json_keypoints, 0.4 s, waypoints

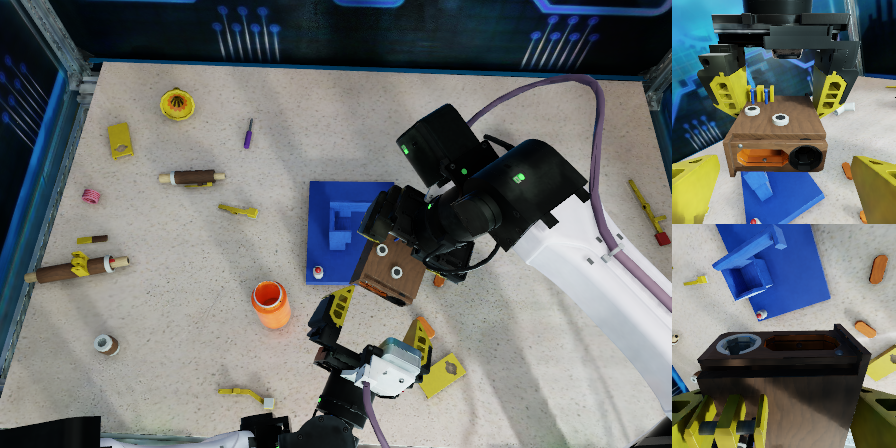R 291 -44 216, 13 32 -94, -32 -88 -34, 76. L 208 -18 212, 94 -35 0, -33 -88 -34, 86. Camera 34 34 826, 43 1 -90, 4 -100 1
{"right": {"points": [276.3, -82.3, 328.6, 306.9, -1.7, 232.4, 275.9, -86.3, 199.5]}, "left": {"points": [95.7, 24.3, 212.0, 190.5, -64.7, 194.1, 225.7, 29.1, 229.9]}}

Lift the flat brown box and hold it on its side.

{"right": {"points": [275.9, -84.1, 327.8, 298.4, -21.8, 224.0, 280.4, -70.4, 205.6]}, "left": {"points": [95.7, 24.4, 211.7, 190.6, -64.4, 193.7, 225.6, 28.9, 229.5]}}
